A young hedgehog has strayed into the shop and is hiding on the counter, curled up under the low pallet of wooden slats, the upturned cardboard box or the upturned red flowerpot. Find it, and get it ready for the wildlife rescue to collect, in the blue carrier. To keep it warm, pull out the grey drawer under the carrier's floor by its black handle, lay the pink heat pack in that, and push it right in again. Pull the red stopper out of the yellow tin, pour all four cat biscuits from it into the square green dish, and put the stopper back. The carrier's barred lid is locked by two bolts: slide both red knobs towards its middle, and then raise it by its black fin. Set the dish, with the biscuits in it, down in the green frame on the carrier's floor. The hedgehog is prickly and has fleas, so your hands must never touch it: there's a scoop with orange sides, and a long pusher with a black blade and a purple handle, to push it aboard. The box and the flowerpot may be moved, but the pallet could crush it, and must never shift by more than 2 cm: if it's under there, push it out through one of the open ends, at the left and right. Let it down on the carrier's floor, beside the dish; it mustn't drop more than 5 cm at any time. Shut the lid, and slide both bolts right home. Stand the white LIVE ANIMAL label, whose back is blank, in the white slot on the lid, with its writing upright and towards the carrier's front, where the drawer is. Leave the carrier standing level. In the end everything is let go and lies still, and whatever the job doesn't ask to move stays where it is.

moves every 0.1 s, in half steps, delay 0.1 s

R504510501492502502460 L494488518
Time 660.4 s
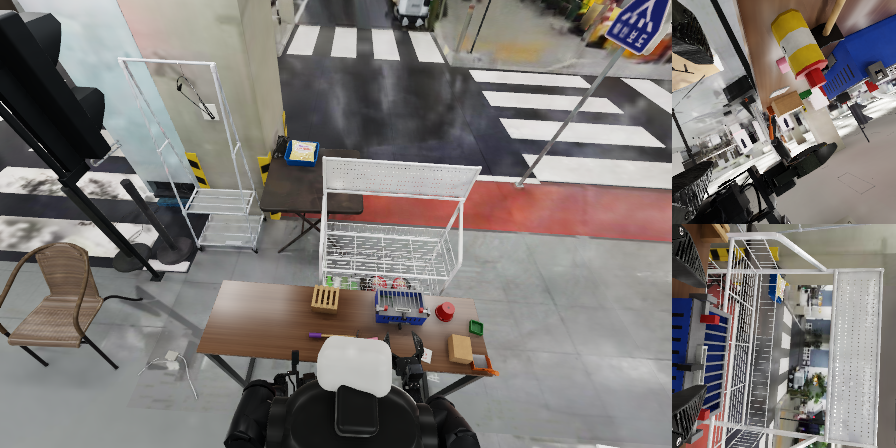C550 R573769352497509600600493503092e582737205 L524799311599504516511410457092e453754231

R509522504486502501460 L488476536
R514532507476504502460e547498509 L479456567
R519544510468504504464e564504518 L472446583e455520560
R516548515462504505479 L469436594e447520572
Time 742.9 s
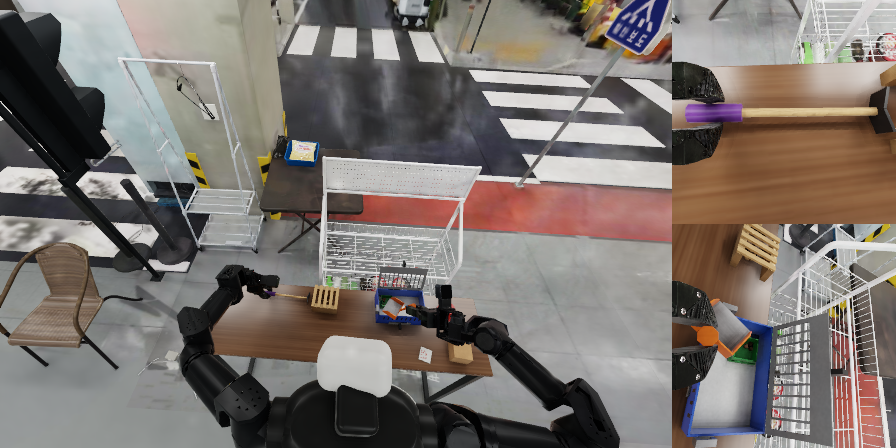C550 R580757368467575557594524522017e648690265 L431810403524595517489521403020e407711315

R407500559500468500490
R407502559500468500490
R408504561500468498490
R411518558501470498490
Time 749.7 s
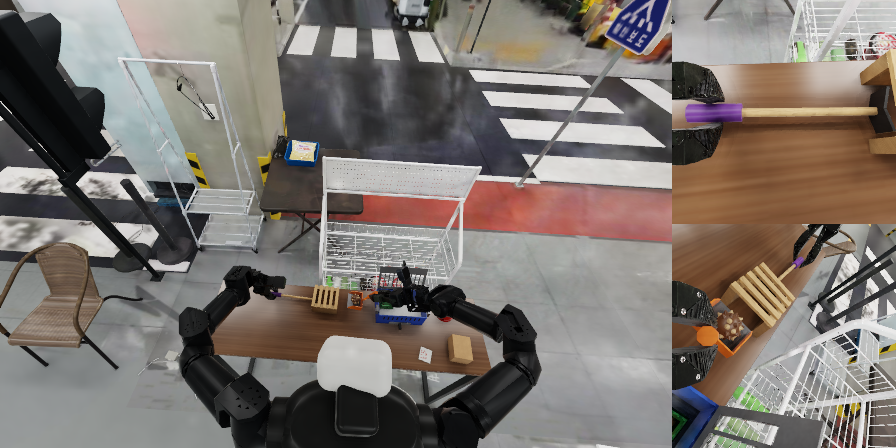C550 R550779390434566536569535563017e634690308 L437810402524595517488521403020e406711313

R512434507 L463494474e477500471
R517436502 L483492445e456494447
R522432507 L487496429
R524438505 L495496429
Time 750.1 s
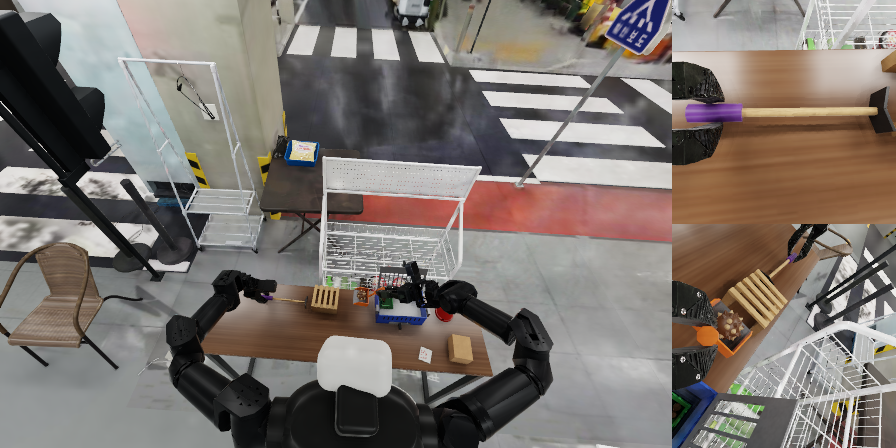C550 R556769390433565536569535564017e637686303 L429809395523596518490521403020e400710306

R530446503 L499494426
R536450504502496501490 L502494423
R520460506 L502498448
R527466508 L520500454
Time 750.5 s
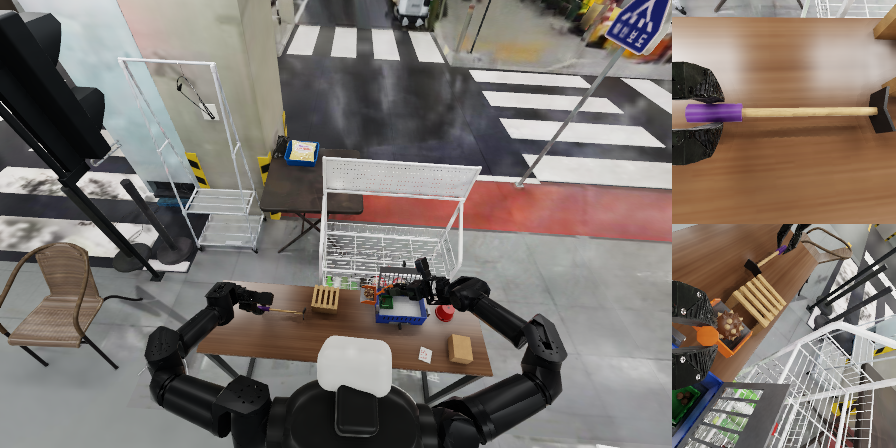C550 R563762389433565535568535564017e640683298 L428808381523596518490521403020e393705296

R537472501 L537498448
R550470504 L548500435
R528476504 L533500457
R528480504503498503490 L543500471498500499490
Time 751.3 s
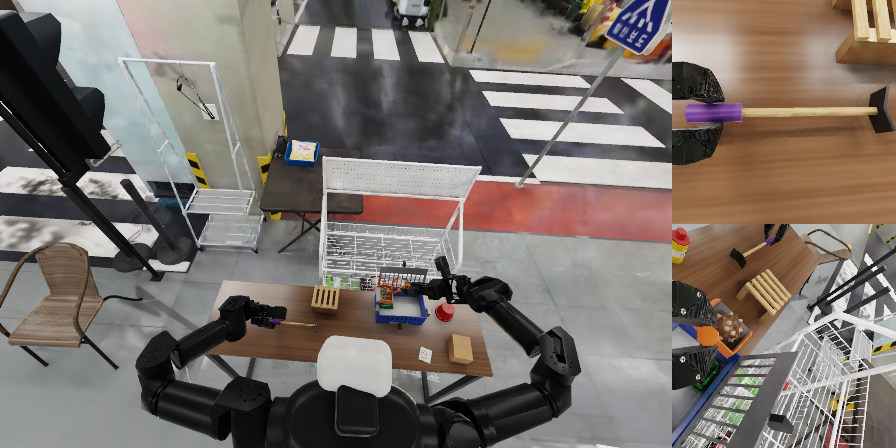C550 R580759388432565534567535565017e643683291 L444808367524595518491521403020e390704291

R537486501502496501490 L562502485
R552488504 L582500481e515532513
R534486504 L556500487e510528508
R532488505505498503490 L556500487501500496490
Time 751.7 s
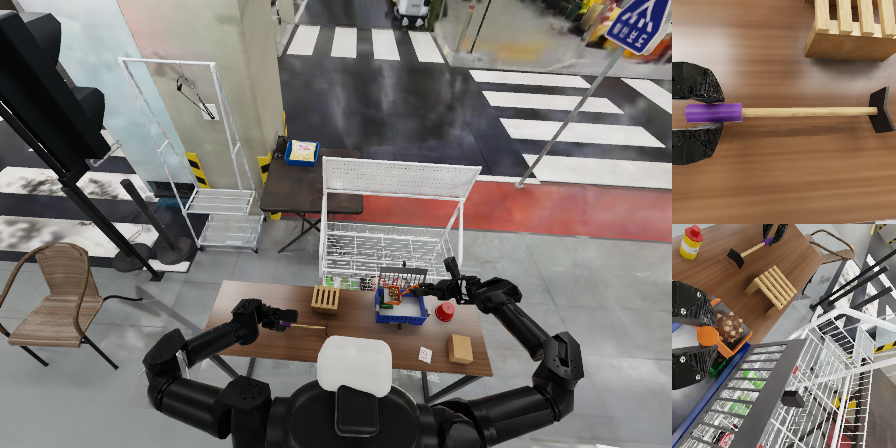C550 R589759388432565534567535566017e644684289 L456808364524595518493520402020e392708294

R537490501503496503490 L563502487
R552496502 L582500481499500496490
R532494503 L556500487
R530496503504498501490 L554500487500500498490
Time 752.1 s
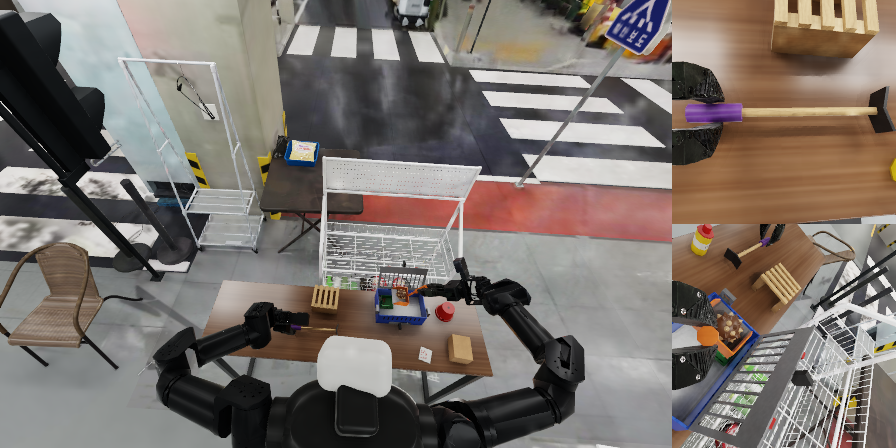C550 R599760387432565533566536566017e645684288 L469809361526595518494520402020e396714297

R535502500503496503490 L563502487500498498490
R548508501 L583500478
R532504503502498501490 L554500485500500498490
R525520502504496499490 L550508486
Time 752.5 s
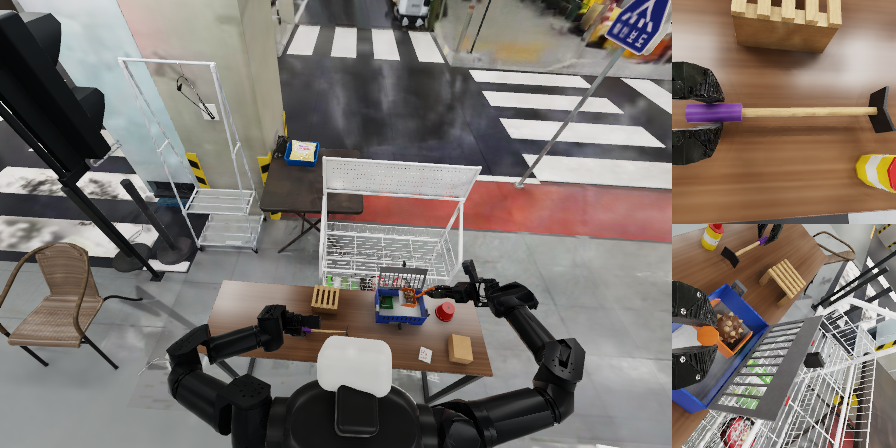C550 R606762387431565533565536567017e645686288 L479809359526595519496520402020e401718301

R527538502503496497490 L554516487501498498490
R524534498 L548512486
R504530501499498496490 L528520487
R491534506501496496490 L517528492
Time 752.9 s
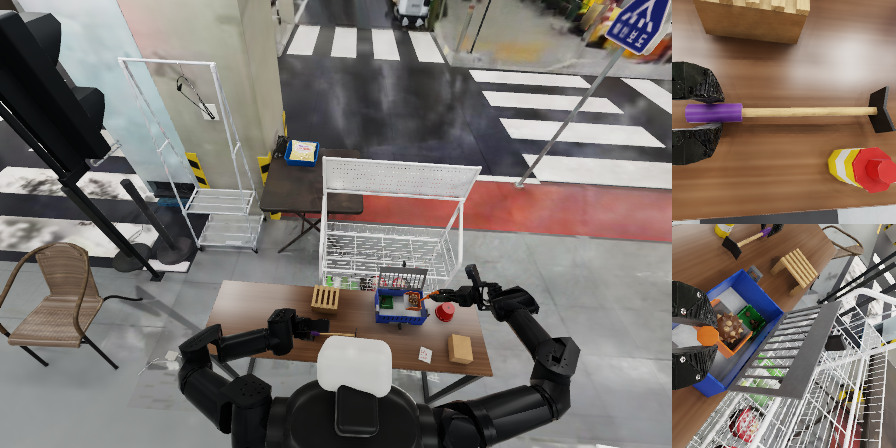C550 R612770386433567532566534567017e644687290 L488811356527594519497521402020e405723304

R489526505 L510522491
R492522502501500498490 L503508497
R489520507503500497490
R484520504
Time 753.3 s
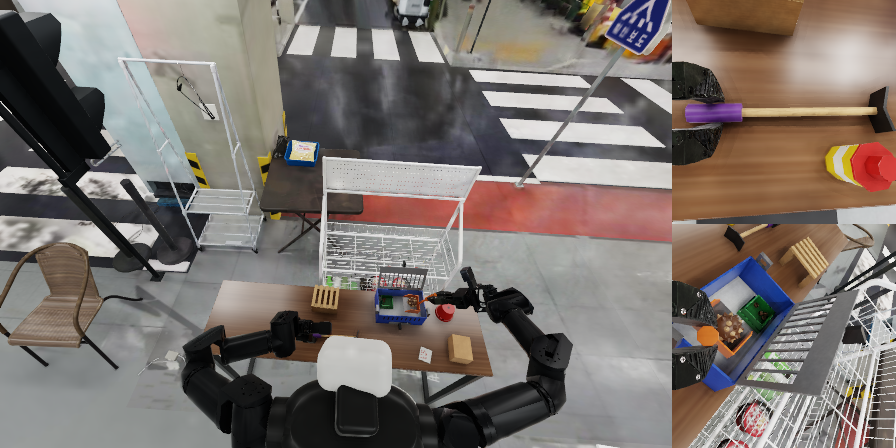C550 R612777386436569532567531567017e643689292 L489814355527594519496521402020e407725304

R486514503502496500490
R491510504
R489506507502498500490
R489504507
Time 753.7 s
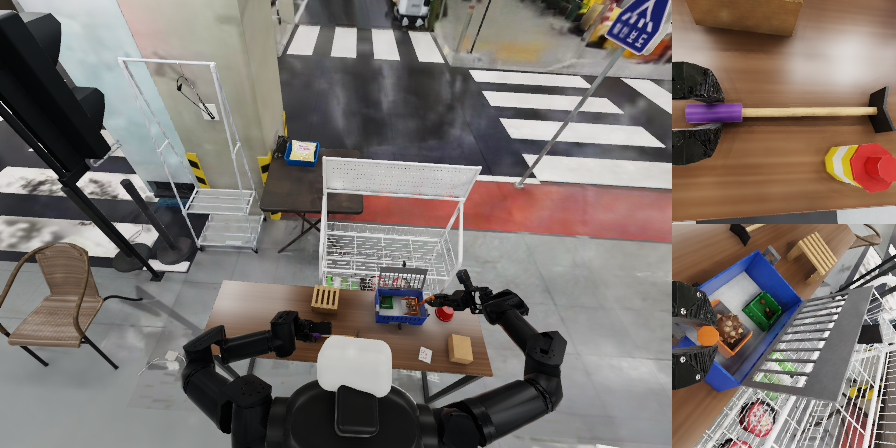C550 R611782386436571531567530568017e642690294 L489814356527594519496521402020e407725304

R489502507502498500490
R491504506
R489504507
R491500506
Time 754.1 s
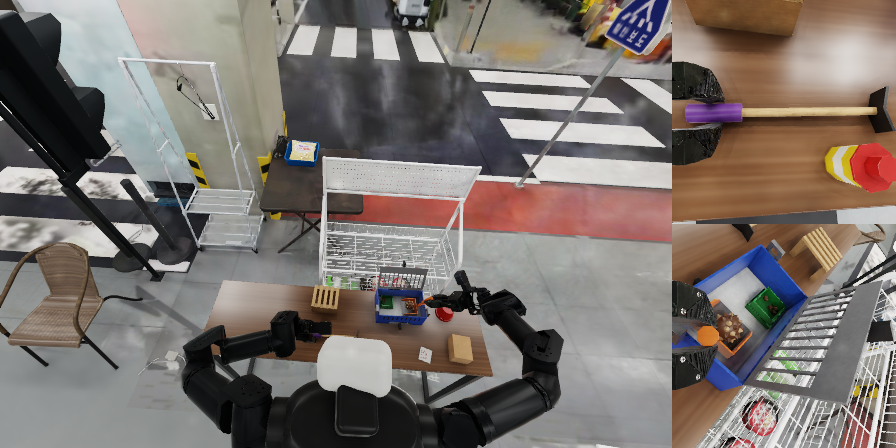C550 R611785386437572531567529568017e642691295 L489814356527594519496521402020e407725304

R491492506
R491488506
R489488507
R491488506
R491488506
R491490506
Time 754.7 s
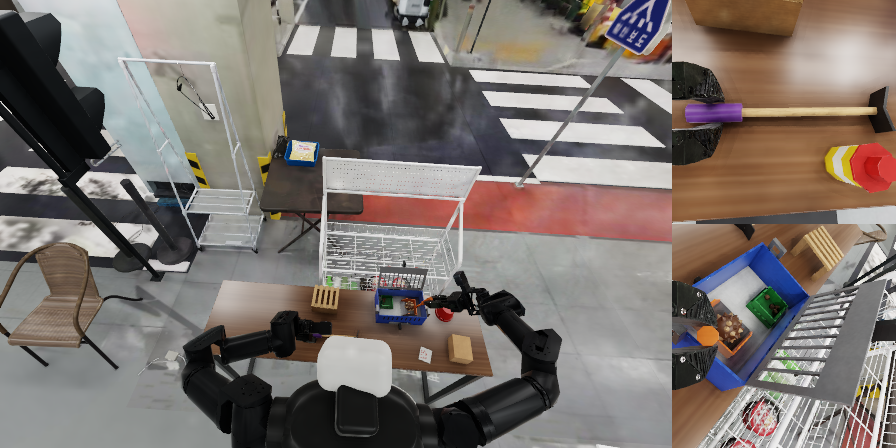C550 R611785386437571531567529568017e642691295 L489814356527594519496521402020e407725304

R495492505
R497496503
hold
hold
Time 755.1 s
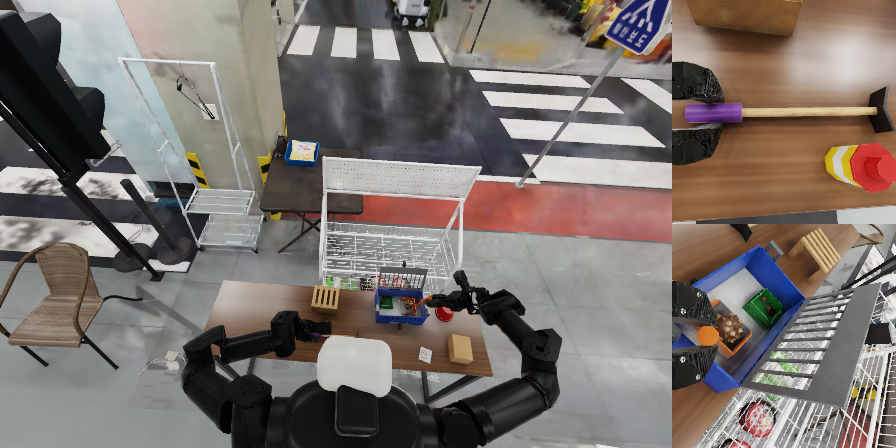C550 R610784387437571531567529568017e642690295 L489814356527594520496521402020e407725304

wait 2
R496498501500500492490 L500502500498500500515
R492494500500500484490 L500502500498500500515
R483490498499500480490 L498502500500500500514
R481490498499500480490 L499500496500500500506
R481490496499498480490 L500500498
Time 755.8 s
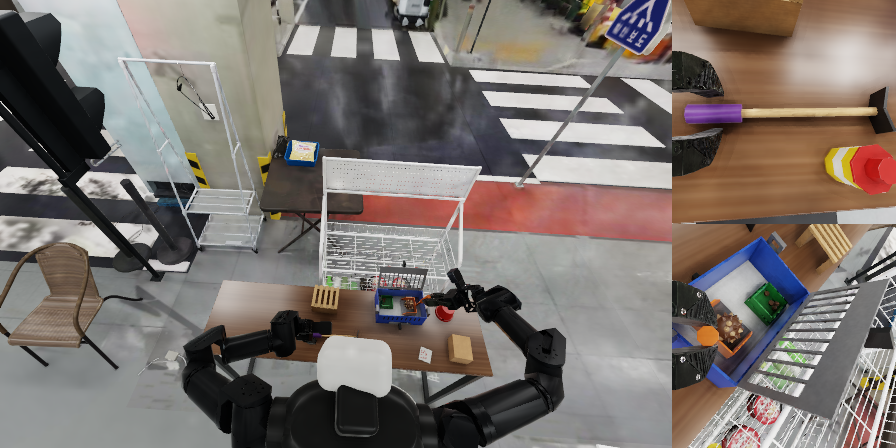C550 R608783387446578532570521568017e642688294 L490814356527594519496521402033e407725304

R483492498499498478490
R483492498499500478490 L495480495
R482490500501498479490 L487458491
R484490500500498482490 L487432499
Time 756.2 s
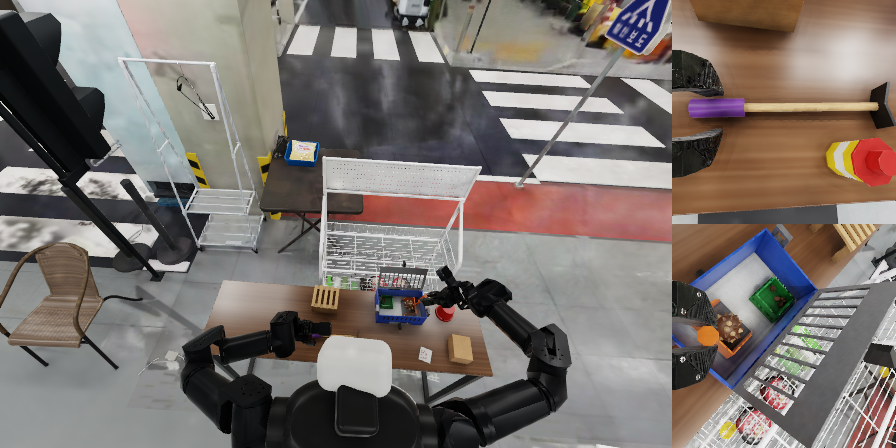C550 R606782387459586531573510568017e642684294 L488813354527595518496520402034e406724304

R489492498500498484490 L493422504
R490492500499498486490 L495426505
R492494500499500486490 L497432507
R492494500501500487490 L499438506
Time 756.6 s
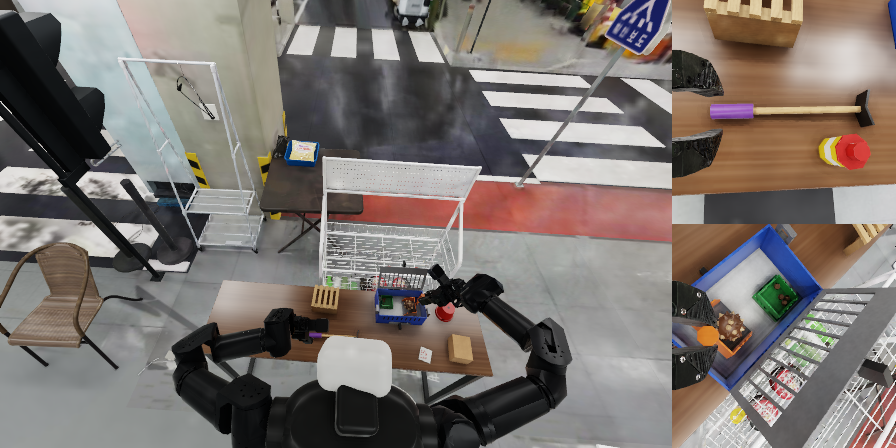C550 R604780387469590531573502568017e641682296 L486800352527595518497520402034e402719303

R496496499500500490490 L502446508
R498498499498500492490 L502456508
R496496501501498494490 L502466508
R498498499500500492490 L502472508
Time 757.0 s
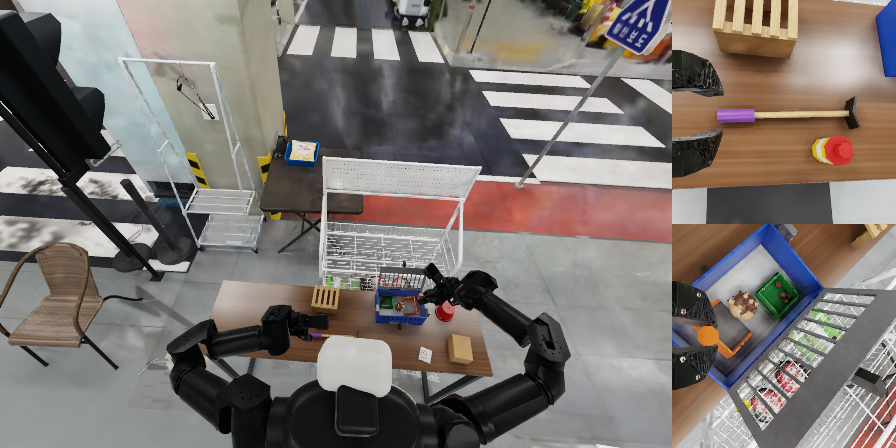C550 R602779387474592531573498568017e640680298 L486792352527595518497520402034e401716304

R498498499500500490490 L499474506
R496496499500498490490 L499476506
R498496500500500492490 L501478506
R498498500500500492490 L501480506
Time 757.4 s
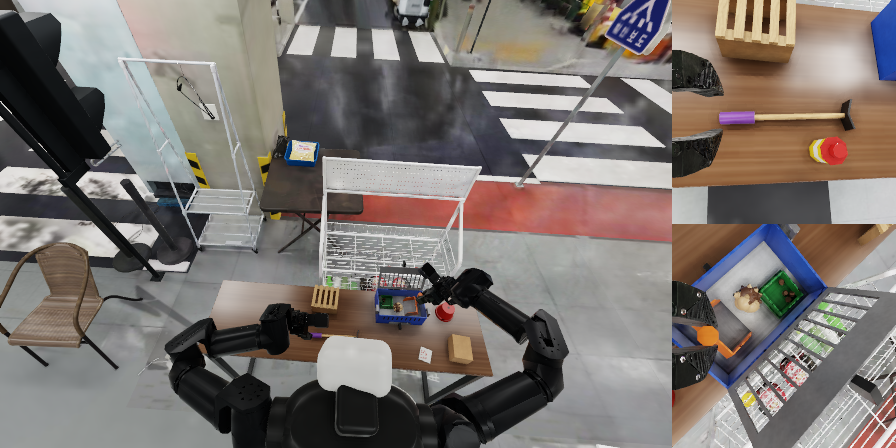C550 R602779387481593530573493568017e639679300 L486788352527595518497520402034e401714305

R500498500501500494490 L501484506
R498498499500500492490 L499488506
R498496499499500488490 L501492506
R496496499498498492490 L501494506
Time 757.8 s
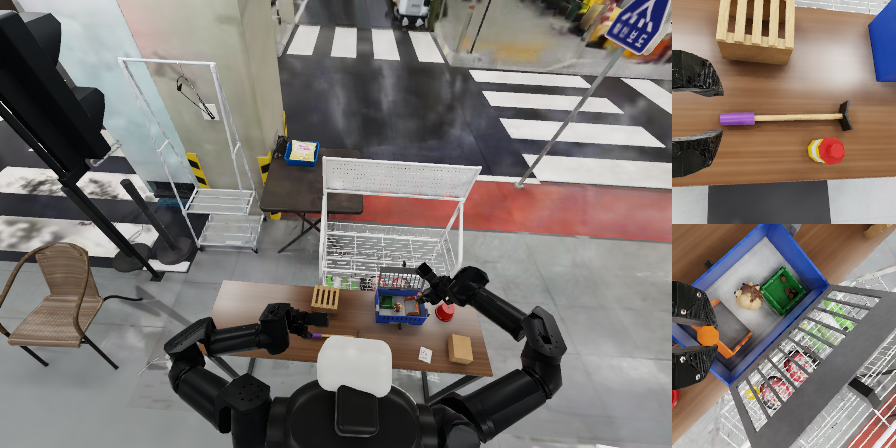C550 R601778387486594530573489568017e638678301 L486786352527595518496520402034e401714305

L501494506
R506502499 L501494506
R504502499 L501496504
R504502499
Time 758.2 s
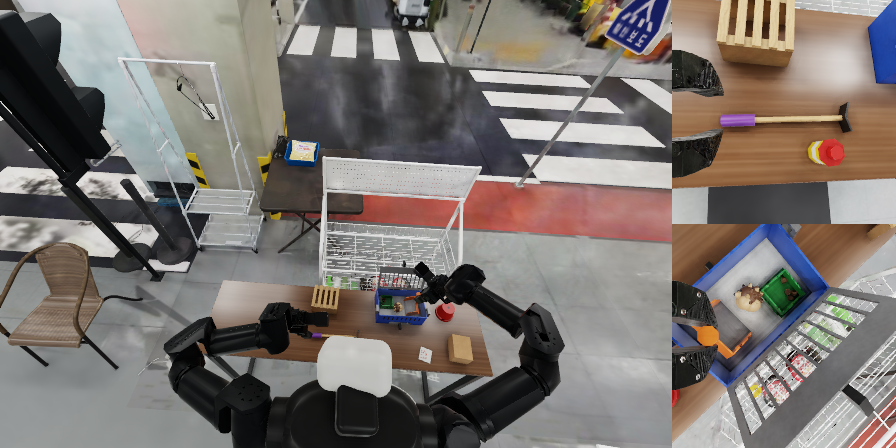C550 R600778387487595530572488568017e637677303 L486786353527594519497521402034e401714305

R504502499
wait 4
R504476499
R506452501501500504490
R505424505502500508490
R505414505502500508490
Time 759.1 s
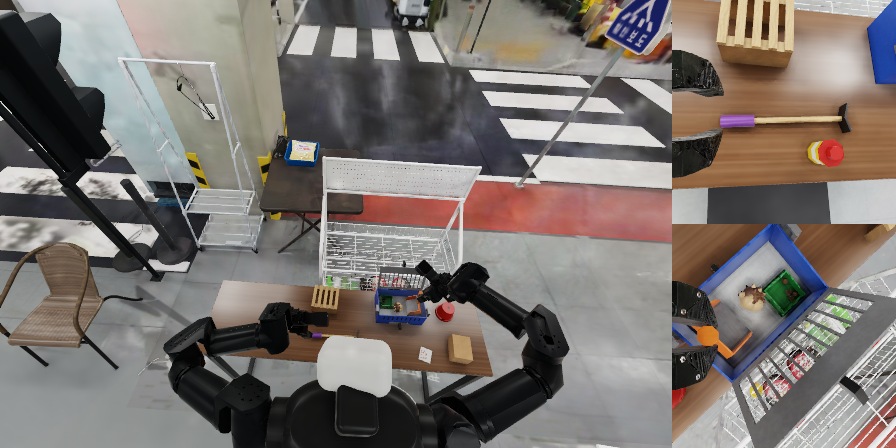C550 R602770386485595529572490568017e638675300 L486785353527594519496521402034e401714305

R514416497504506509490
R521424485506512509490
R541450457509528510490
R552466442513538509490
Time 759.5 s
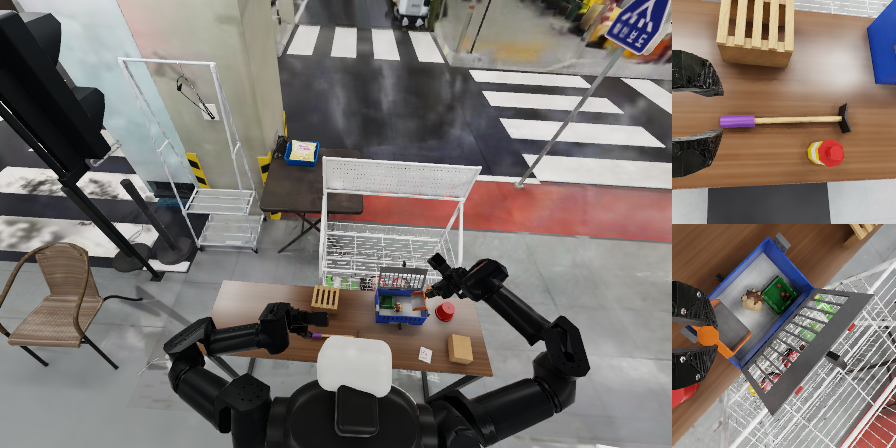C550 R608756383483592535580492560017e643676288 L486785353527594519496521402034e401714305

R564478425511546512490
R562472425513548513490
R568472424515548511490
R568474424515548511490
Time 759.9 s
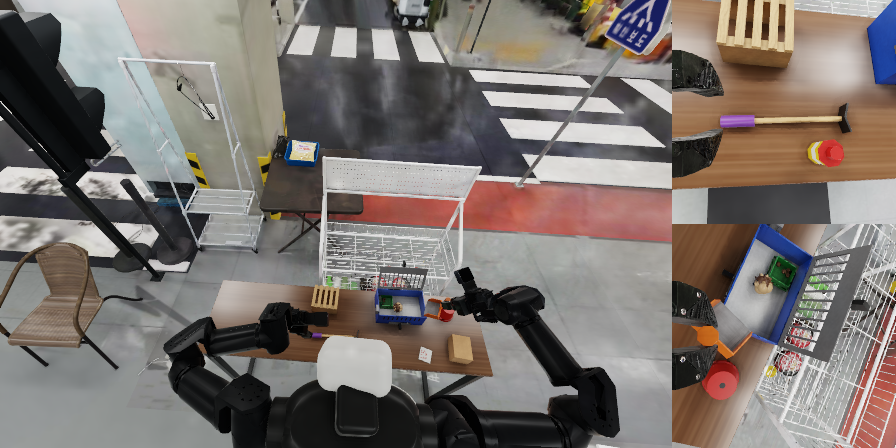C550 R621753368490589545595495531017e648686269 L486785353527594519496521402034e401714305

R568484424515548513490
R572494423513550513490
R570510424513550511490
R570522424513550511490
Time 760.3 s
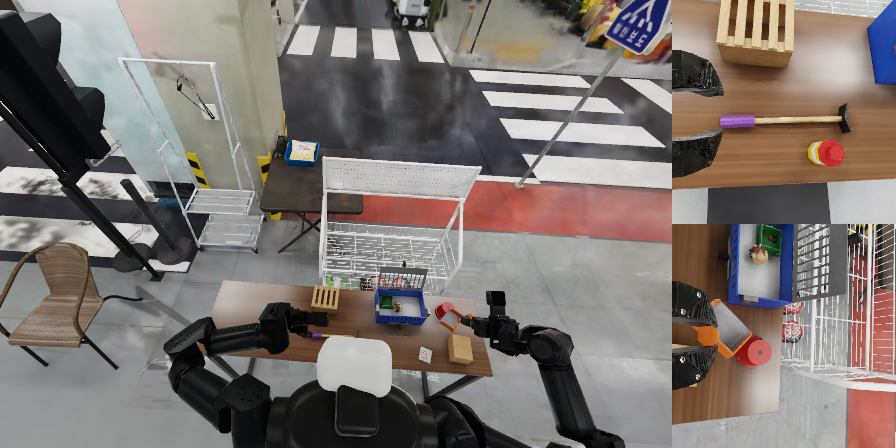C550 R638752351503583556600502491017e643705242 L486785353527594519496521402034e401714305

R566536423513546511490
R567544427513546509490
R565548427513546509490e424546413
R563550429513546511490e420540424
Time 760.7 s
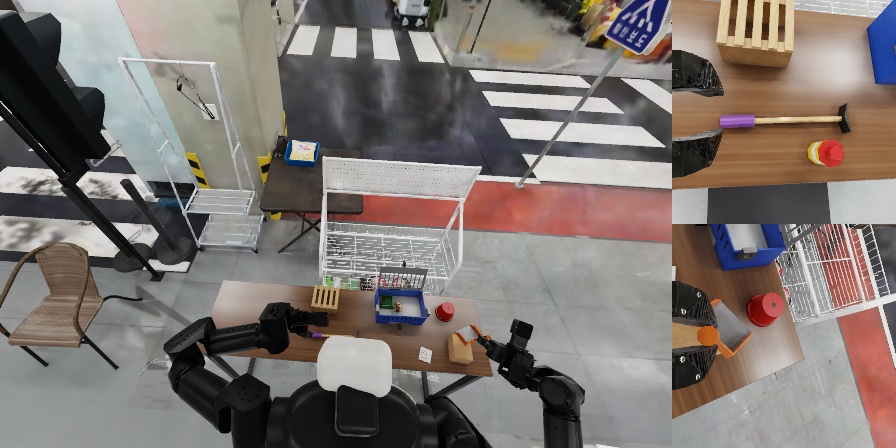C550 R651760337516579559592510462017e631718225 L486785353527594519496521402034e401714305

R564552425511546510490
R563554427511546512490
R548560443511536510490
R539572456508528508490
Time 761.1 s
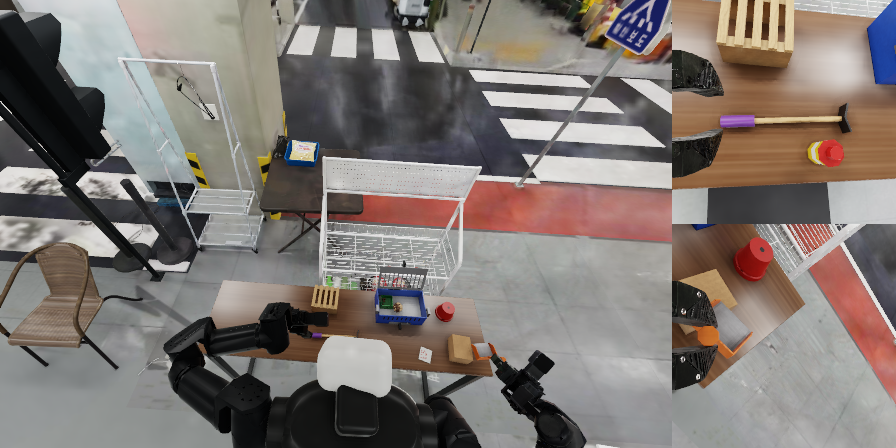C550 R665771322530576558574520436017e615727213 L486785353527594519496521402034e401714305

R514574480505516505490
R497574495502506501490
R487562505
R491550504e491500496
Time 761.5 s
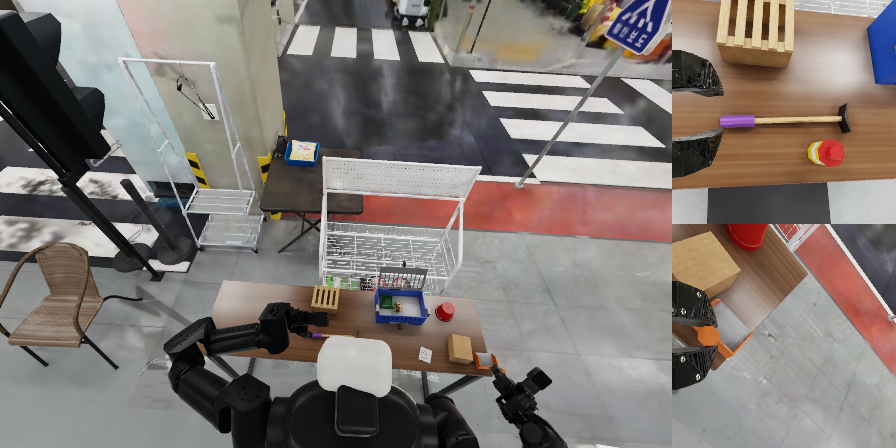C550 R668787317534575556567523429017e606733212 L486785353527594519496521402034e401714305

R495538505e499494494
R494534499
R496518499
R498506500
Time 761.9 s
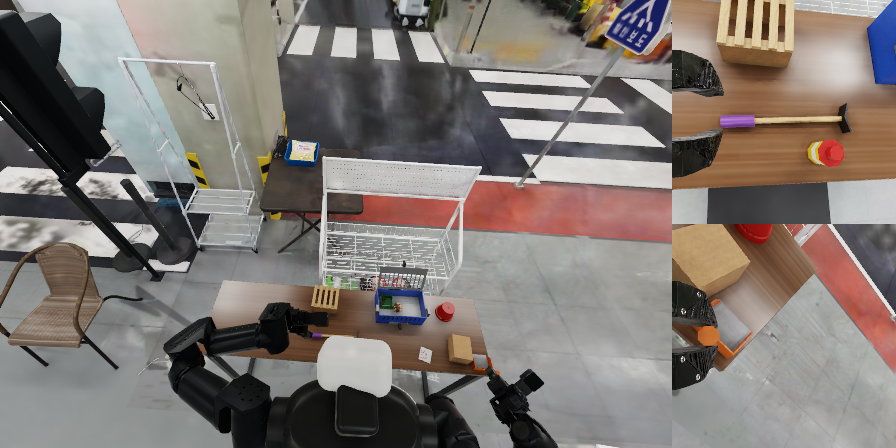C550 R668793317534575557567523430017e605734211 L486785353527594519496521402034e401714305

R498504499500500502528
R498504499500500502528
R498502500500500500525
R498502500500500500511
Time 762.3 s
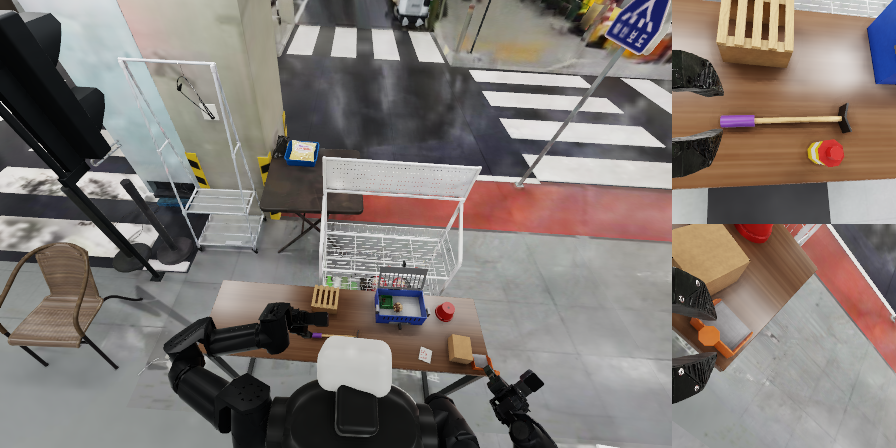C550 R668793317534575557567524429037e605734211 L486785353527594519496521402034e401714305

hold
hold
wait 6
R490480486
R483460471
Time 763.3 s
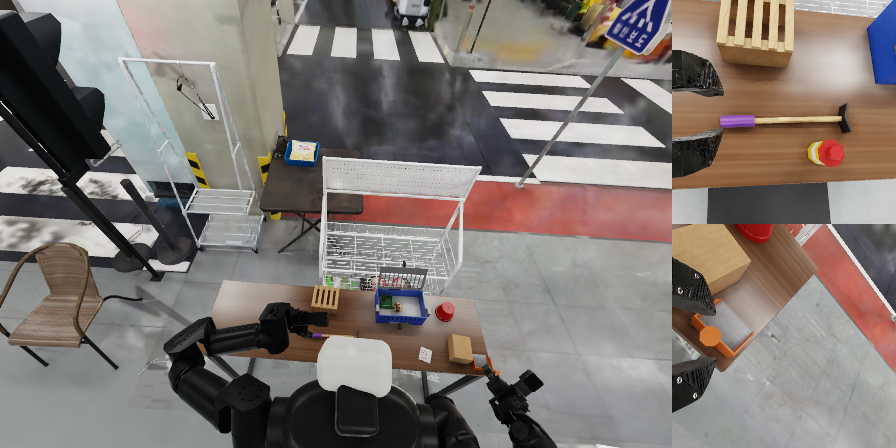C550 R667793317533575557567524430044e604733210 L486785353527594519496521402034e401714305

R478442458
R473434455e482446451
R461434499497492497484e514452472
R452442542495486495484
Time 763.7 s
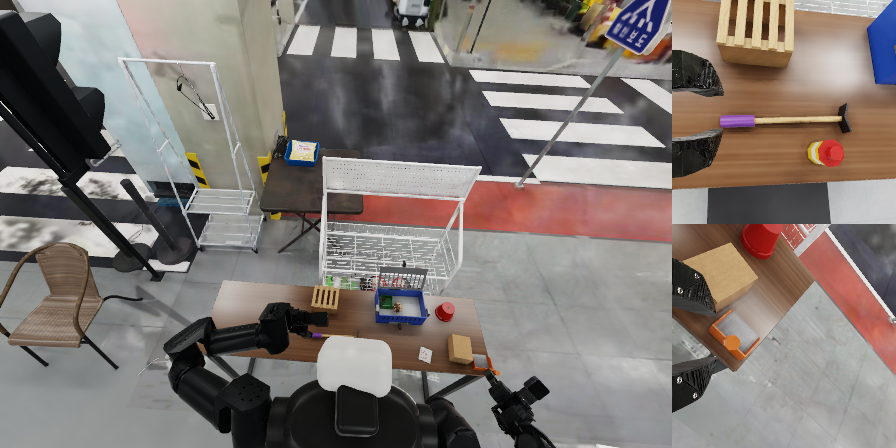C550 R661782311533575557567525430042e602727205 L486785353527594519496521402034e401714305

R440442576495480495487
R439444582495480495495
R437444589497480495500
R438446587497480495500
